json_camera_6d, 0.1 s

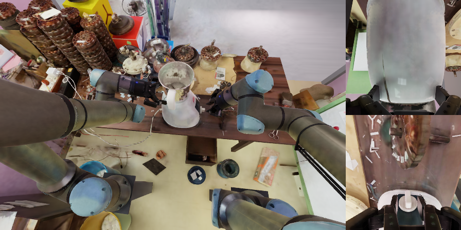R 184 -38 733, -28 22 93, -9 96 -25, 36. L -20 -96 669, 95 17 25, 6 -91 42, 88. Camera 773, -4 -42 -91
{"right": {"position": [0.184, -0.038, 0.733], "rotation": [0.955, 0.151, 0.255, -0.086, 0.964, -0.250], "gripper": 0.036}, "left": {"position": [-0.020, -0.096, 0.669], "rotation": [-0.301, 0.382, 0.874, 0.056, -0.908, 0.416], "gripper": 0.088}}

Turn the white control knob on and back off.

{"right": {"position": [0.178, -0.030, 0.757], "rotation": [0.955, 0.159, 0.250, -0.092, 0.961, -0.259], "gripper": 0.034}, "left": {"position": [-0.021, -0.096, 0.668], "rotation": [-0.300, 0.381, 0.874, 0.056, -0.908, 0.415], "gripper": 0.088}}
